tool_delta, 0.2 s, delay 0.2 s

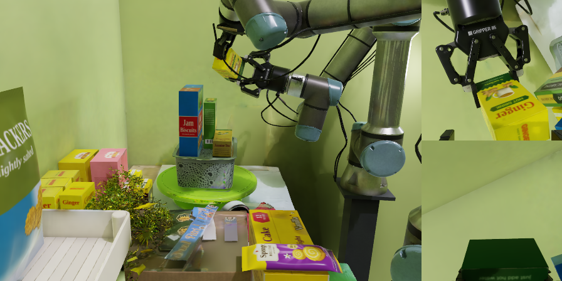R 74 96 1144, -95 -20 24, -28 90 -34, 62. L 56 26 1050, -1 52 85, -53 72 -44, 88. Camera 503, 0 28 96, 100 -1 0

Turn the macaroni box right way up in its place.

R500500498514505519500 L499508491503492483499
